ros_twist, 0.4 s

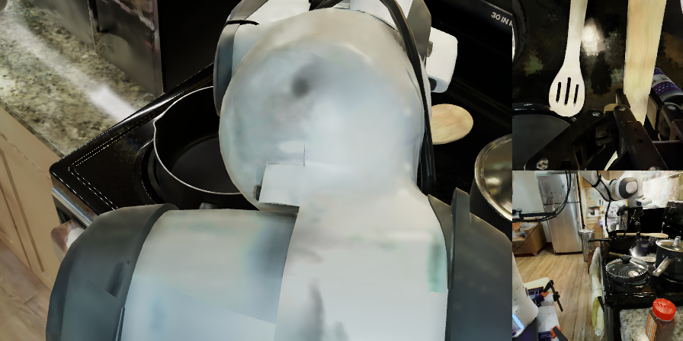R 700 91 140, 16 -4 -99, 67 73 8, 22. Camera 28 8 832, 64 21 -74, 32 -95 0

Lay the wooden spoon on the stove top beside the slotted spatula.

twist: {linear: {x: 0.000, y: 0.000, z: 0.000}, angular: {x: -0.01, y: 0.00, z: 0.00}}
gripper: {position: 0.000}
